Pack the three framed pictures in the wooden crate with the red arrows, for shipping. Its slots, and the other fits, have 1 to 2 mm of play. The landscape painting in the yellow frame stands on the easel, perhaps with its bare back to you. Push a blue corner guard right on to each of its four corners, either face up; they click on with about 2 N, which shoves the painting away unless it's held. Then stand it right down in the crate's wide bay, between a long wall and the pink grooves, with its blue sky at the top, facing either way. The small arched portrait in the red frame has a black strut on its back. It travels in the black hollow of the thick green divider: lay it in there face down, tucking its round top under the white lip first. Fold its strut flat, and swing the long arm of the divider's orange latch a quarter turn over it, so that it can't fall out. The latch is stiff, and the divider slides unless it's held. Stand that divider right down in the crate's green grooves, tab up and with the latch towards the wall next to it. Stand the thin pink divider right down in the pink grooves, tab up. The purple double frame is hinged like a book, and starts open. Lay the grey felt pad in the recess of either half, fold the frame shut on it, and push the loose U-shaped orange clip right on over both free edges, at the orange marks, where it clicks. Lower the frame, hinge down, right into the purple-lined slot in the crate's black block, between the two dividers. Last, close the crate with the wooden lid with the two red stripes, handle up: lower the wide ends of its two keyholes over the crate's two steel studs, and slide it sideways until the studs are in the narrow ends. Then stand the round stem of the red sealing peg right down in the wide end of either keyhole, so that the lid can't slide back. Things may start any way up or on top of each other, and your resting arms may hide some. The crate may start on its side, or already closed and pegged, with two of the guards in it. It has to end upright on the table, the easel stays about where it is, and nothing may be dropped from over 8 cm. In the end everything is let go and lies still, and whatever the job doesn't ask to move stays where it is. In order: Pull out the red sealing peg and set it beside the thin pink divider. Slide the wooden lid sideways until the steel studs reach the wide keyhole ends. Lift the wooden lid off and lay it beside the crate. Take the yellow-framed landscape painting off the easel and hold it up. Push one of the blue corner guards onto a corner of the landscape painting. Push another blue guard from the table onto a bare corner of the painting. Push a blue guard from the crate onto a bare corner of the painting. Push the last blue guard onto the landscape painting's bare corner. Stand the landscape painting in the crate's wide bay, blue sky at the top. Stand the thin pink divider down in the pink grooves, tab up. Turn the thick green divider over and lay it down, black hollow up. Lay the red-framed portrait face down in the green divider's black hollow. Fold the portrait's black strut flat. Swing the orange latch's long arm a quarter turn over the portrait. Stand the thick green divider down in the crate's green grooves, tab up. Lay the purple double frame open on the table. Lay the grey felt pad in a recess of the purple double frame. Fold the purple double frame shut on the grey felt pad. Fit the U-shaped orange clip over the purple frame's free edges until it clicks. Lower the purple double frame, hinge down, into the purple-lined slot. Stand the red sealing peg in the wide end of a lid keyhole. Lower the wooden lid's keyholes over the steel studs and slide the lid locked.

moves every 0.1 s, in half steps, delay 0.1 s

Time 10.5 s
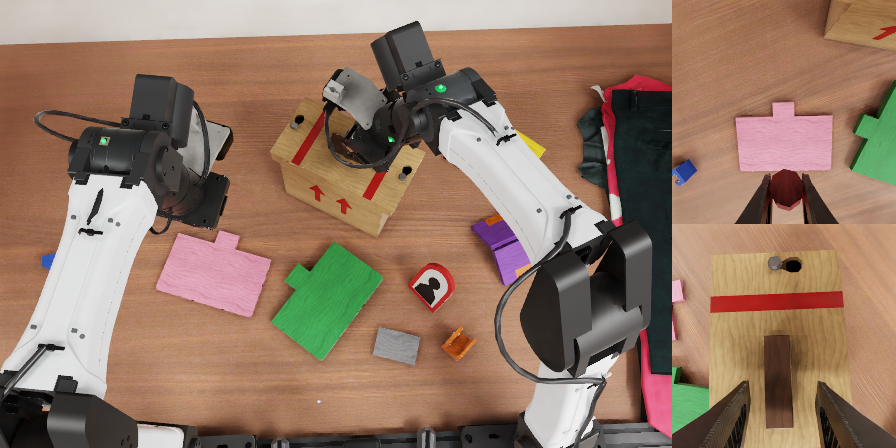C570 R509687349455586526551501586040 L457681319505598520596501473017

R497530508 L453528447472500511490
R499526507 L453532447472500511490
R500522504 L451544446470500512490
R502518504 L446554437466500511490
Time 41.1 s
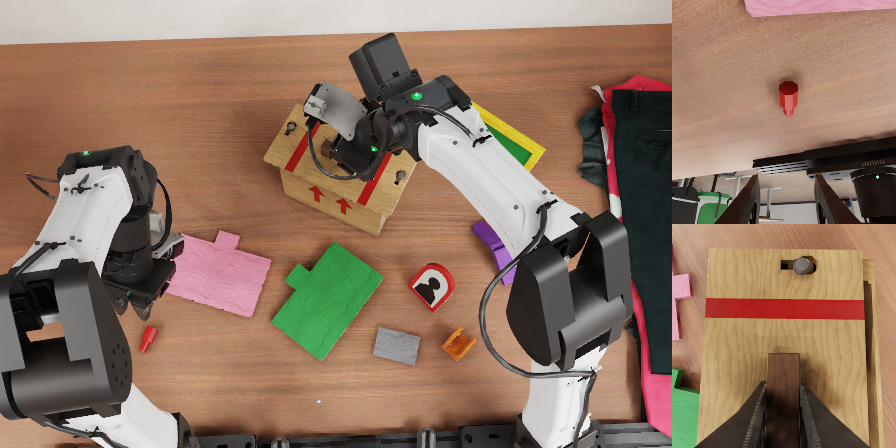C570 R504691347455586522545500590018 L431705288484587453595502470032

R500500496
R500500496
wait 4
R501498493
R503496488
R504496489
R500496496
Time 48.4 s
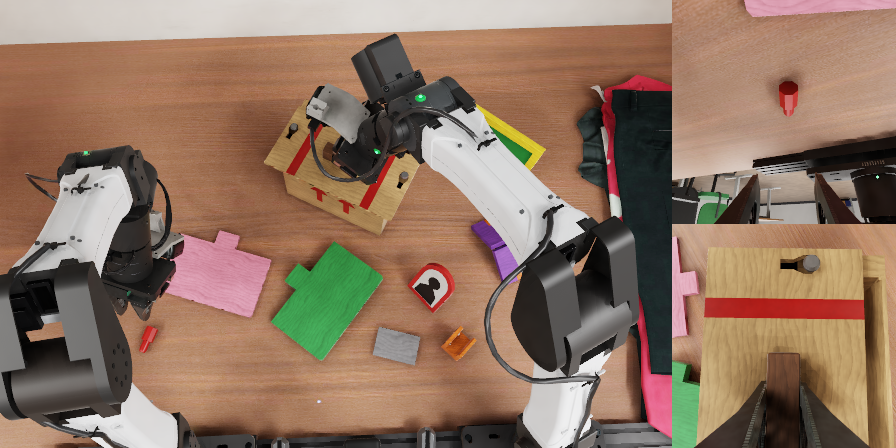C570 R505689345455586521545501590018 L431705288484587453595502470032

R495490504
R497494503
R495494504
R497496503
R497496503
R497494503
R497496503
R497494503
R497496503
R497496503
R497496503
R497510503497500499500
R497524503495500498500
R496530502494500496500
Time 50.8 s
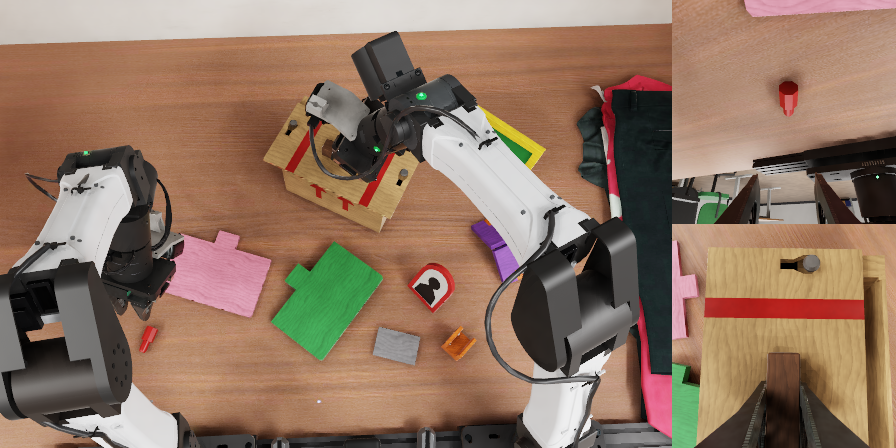C570 R505689346454586522545501590018 L431705288484587453595502470032

R503552501489502494500
R503536501492502497500
R503520501495502498500
R503518501
R503518501
R503516501
R503514501497502499500
R503512501
R503510501
R503506501
R503502501498502501500
R503498501
R502494499501502502500
R502490499
R502488499
R502488499
R502490499
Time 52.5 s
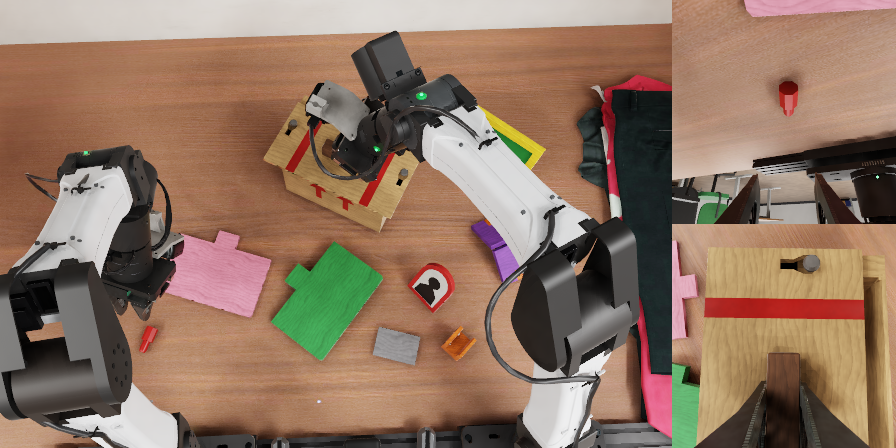C570 R505689346454586522545500590018 L431705288484587453595502470032

R503490501
R503490501
R503490501
R502490499
R502494499
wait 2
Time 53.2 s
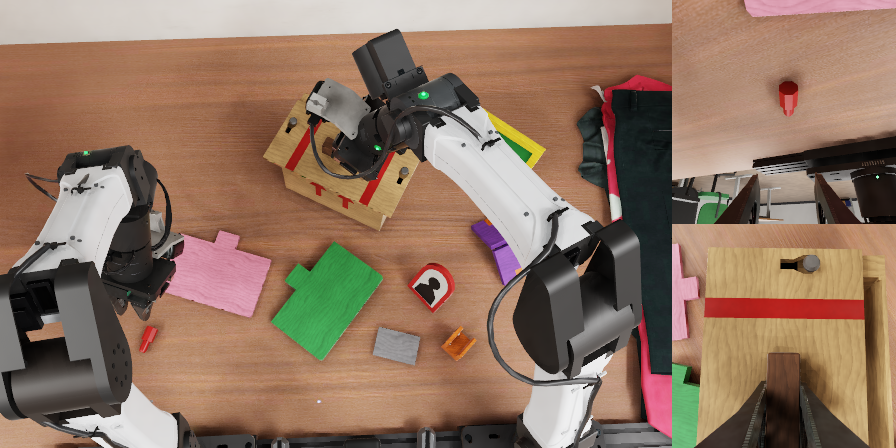C570 R505687346454586523545500590018 L431705288484587453595502470032

hold
hold
hold
hold
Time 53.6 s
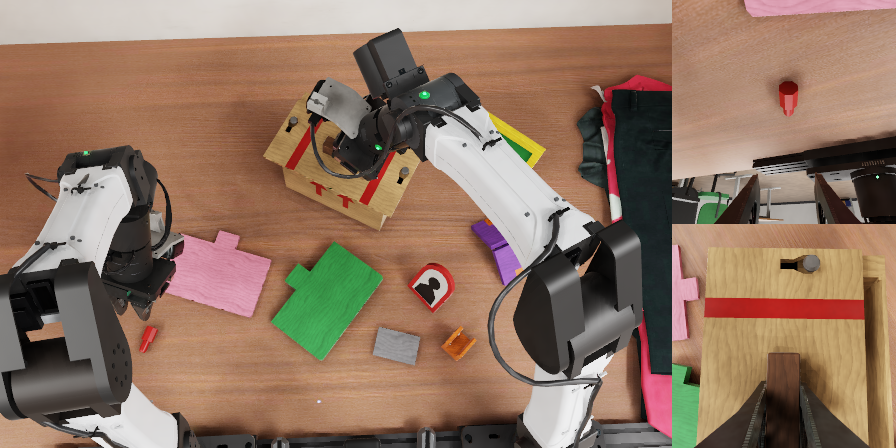C570 R505687346454586523545500589018 L431705288484587453595502470032

R498514501
R498526501495500498500
R498532501494498496500
R498538501492498497500
R498542501491498495500
R498548501491500495500
R496552500489498494500
R497556499489498494500
R496548500491498495500
R496544500491498495500
R497538499491498495500
R496534500494498496500
R496534502494498496500
R496534502494498496500
R496534502494498496500
R496534502494498496500
R496534502494498496500
R496534502494498496500
R497530499494500496500
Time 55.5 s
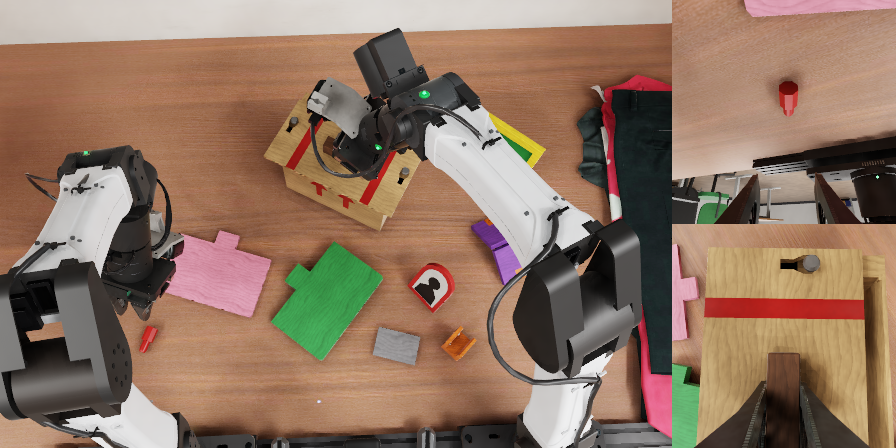C570 R505688346454586522545501589018 L431705288484587453595502470032

R497522499
R497510499
R497506499
R499504498
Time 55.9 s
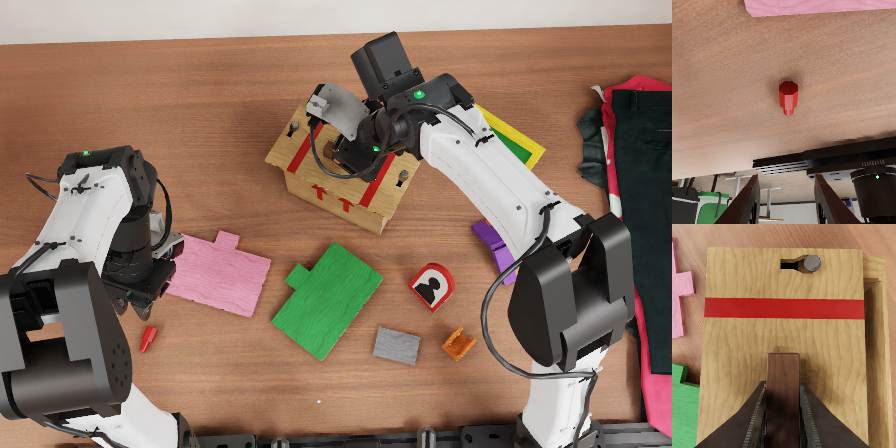C570 R505691346455587521546502589018 L431705288484587453595502470032

R497504499
R499504498
R499504498
R499504498
R499504498
R499504498
R500504500
R500504500
R501504502
R500504504
R500504504502500499500
R502504504
R503504503
R503504501
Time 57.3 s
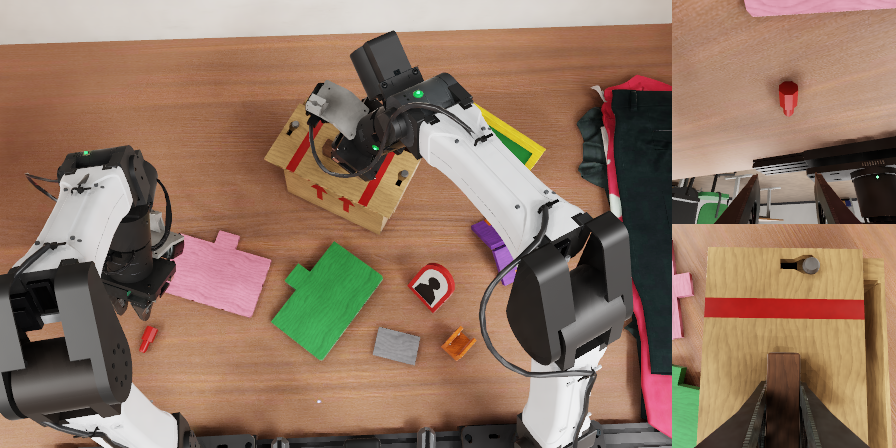C570 R505691347455587521546502589018 L431705288484587453595502470032

R502504499
R504506498
R504506498
R503506497
R503506497
R504506494
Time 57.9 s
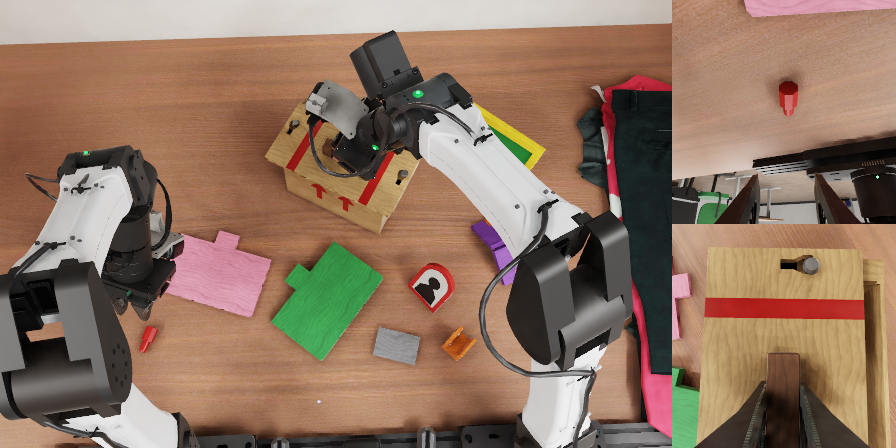C570 R505691347455587522546501589018 L431705288484587453595502470032

R504506494
R504506494
R504506494
R504506494
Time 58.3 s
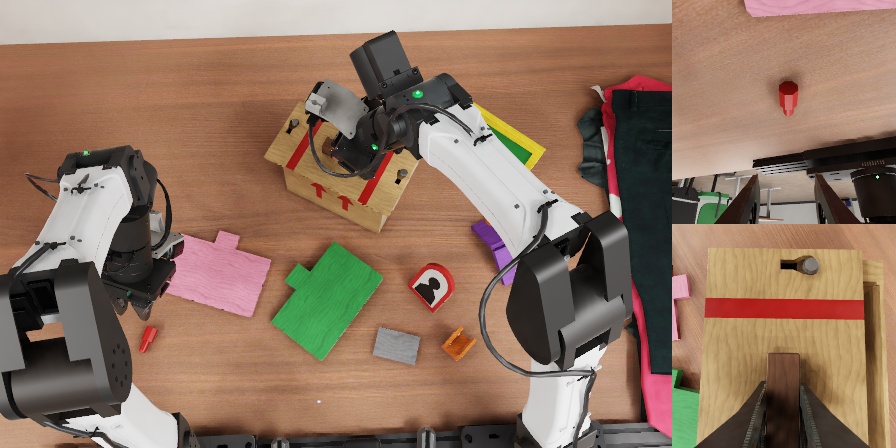C570 R505691348455587522546500589018 L431705288484587453595502470032

R504504494
R504504494
R504504494
R504504494
R504502494
R502506495
R502508495497500497500
R502510495
R502512495
R500510496
R500510496
R502510499
R503508501
R503508501497502499500
R503508503
R503508503
R503508503
R503508503
R503508503
R503508503
R503506503
R503506503
R503506503
R503506503
R503506503
R503506503
R502506504
R502506504
R502506504
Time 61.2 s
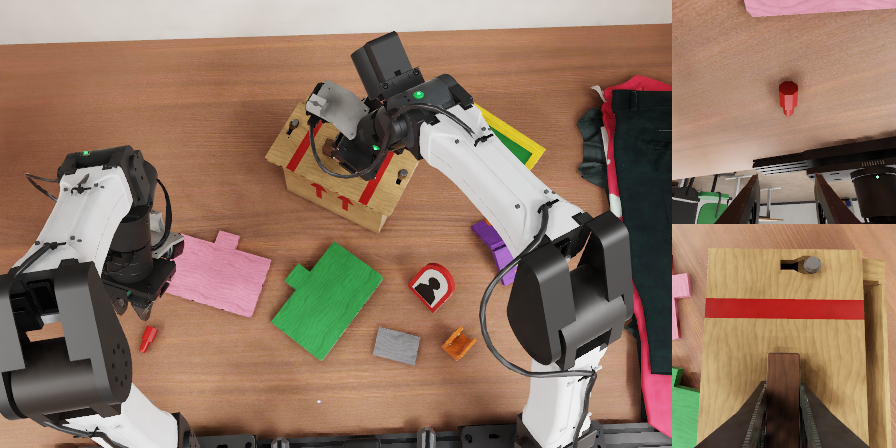C570 R505691347455586522545501589018 L431705288484587453595502470032

R501506502
R501506502
R503504501501502497514
R503500501502502499511
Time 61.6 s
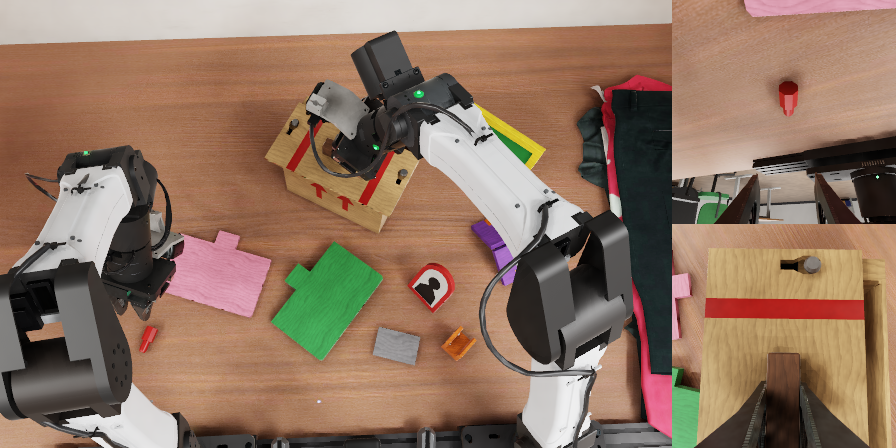C570 R505691347455587522545501589021 L431705288484587453595502470032

R500496500
R503496501
R503496503
R503496503
R503496503
R503496503
R503496503
R503496501
R503496501
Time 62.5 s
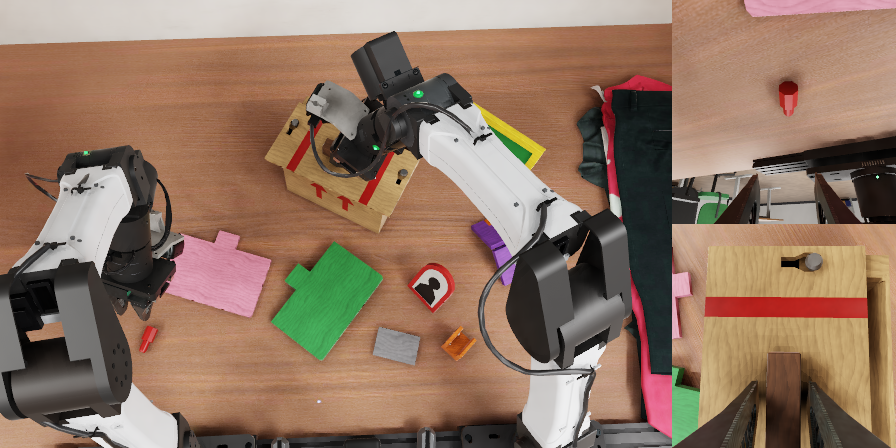C570 R505692348456587522546501589029 L431705288484587453595502470032

R501496497
R500496496
R500496496
R500496496
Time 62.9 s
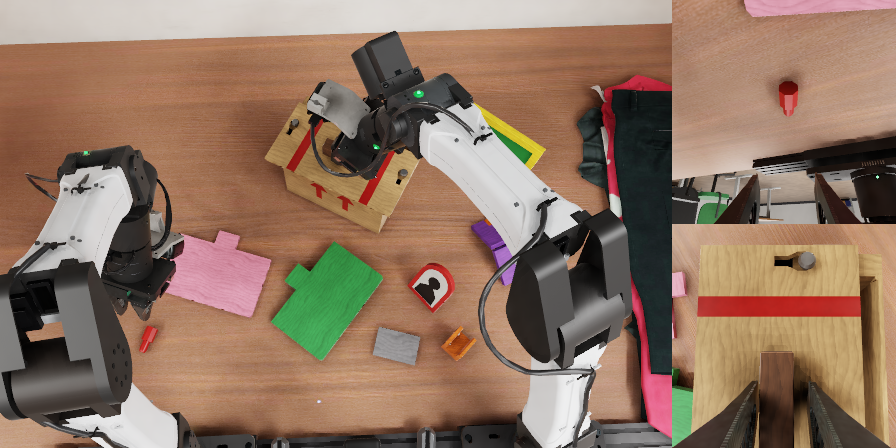C570 R505692348456587523546500589029 L431705288484587453595502470032

R500496496
R500496496
R500496496
R500496496
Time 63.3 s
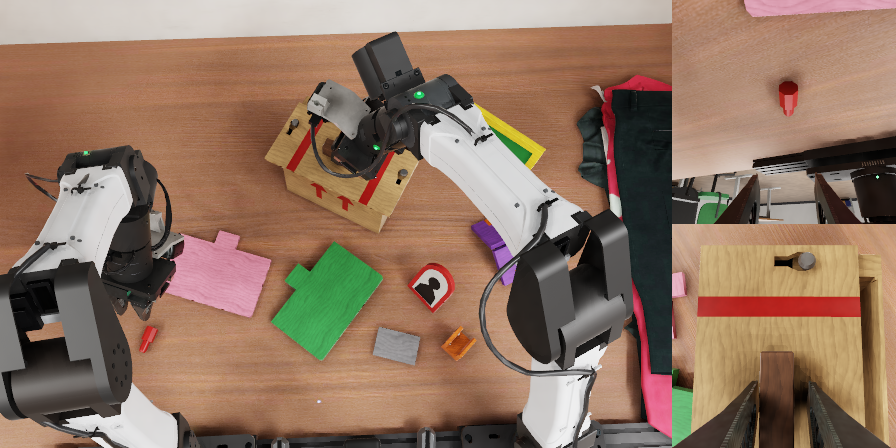C570 R505692348456587523546500589029 L431705288484587453595502470032

R499498498498500501495
R499498498498500501495
R499498498498500501495
R499498498498500501495
R497498499500500500495
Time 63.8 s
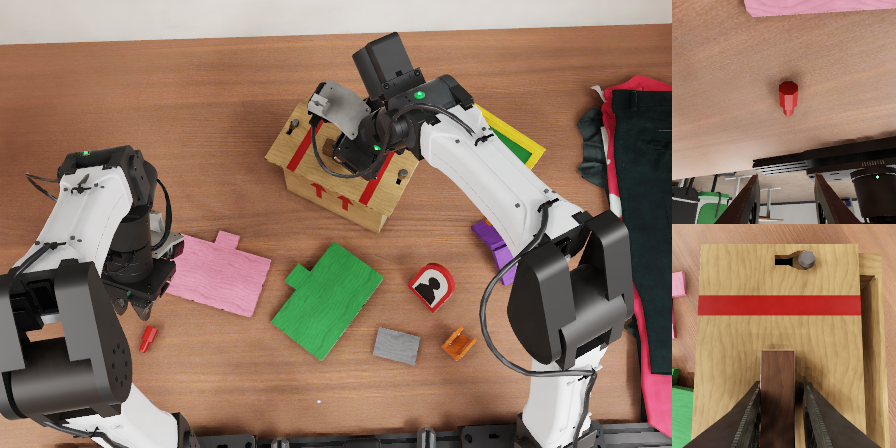C570 R505692348456587522546501589022 L431705288484587453595502470032

R498498501500500500495
R498498501500500500495
R499498503500500500495
R497498503500500500495
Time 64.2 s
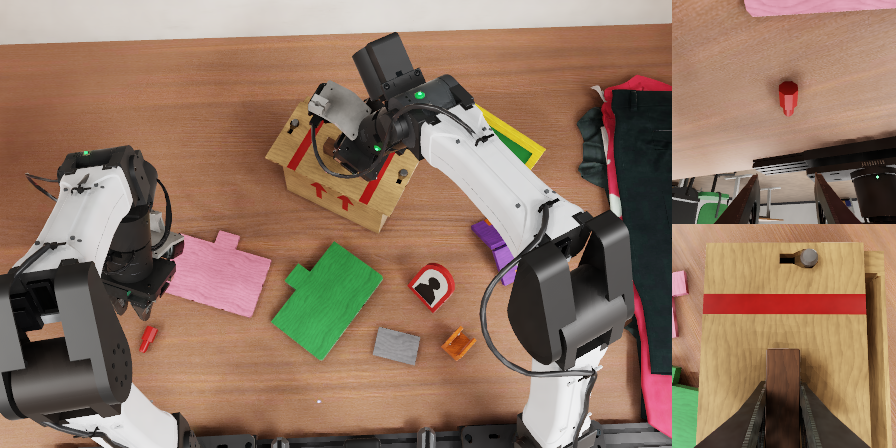C570 R505692347456587522546501589018 L431705288484587453595502470032

R497498503501500502495
R497498503501500502509
hold
hold
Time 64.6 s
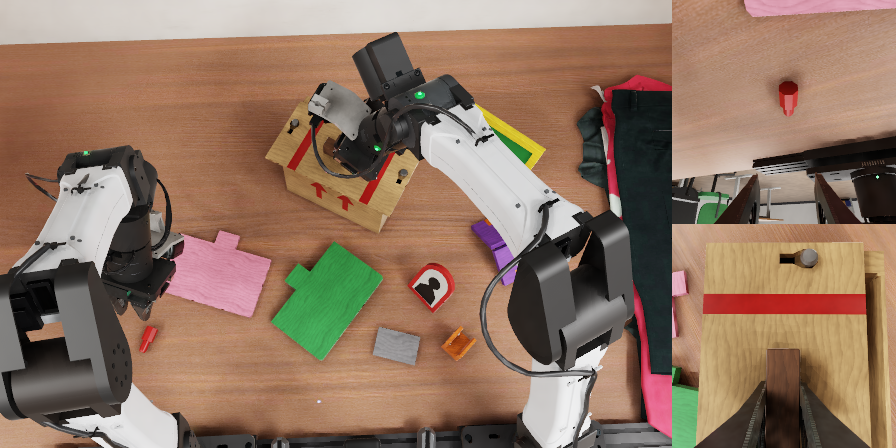C570 R505692347456587522546501589018 L431705288484587453595502470032

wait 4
R499500503
R502500504
hold
R502498504
R502494504
R502490504503500501500
R502486504
R501482502505500502500
R501476502506500504500
R501470502506500504500
R501468502508500503500
R501466502509500505500
R501466502508500503500
R501466502508500503500
R501466502508500503500
R501466502508500503500
R501466502509500505500
R501468502508500503500
R501474502506500504500
R501486502
